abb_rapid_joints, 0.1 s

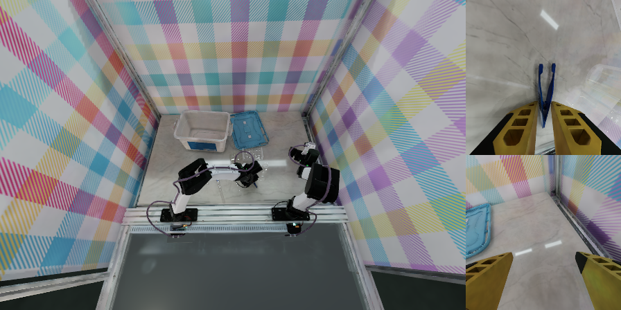R joints -22 88 23 39 -11 3, 366 -419 86, 88 -15 -45, -23 -96 -13, 93. L joints -65 118 75 -23 -2 -93, 201 -112 16, 19 -35 -92, 43 -81 40, 17. Camera -173 -3 963, 51 1 -86, -1 -100 -2
T_ROB_R: MoveAbsJ [-22.0,87.8,23.0,38.6,-11.1,3.2], vmax, fine, tool0;
T_ROB_R: g_MoveTo 93.0;
T_ROB_L: MoveAbsJ [-65.2,118.4,75.4,-23.0,-1.7,-93.3], vmax, fine, tool0;
T_ROB_L: g_MoveTo 16.7;

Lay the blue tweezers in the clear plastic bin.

T_ROB_L: MoveAbsJ [-65.2,118.5,75.9,-24.1,-1.4,-93.4], vmax, fine, tool0;
T_ROB_L: g_MoveTo 3.6;
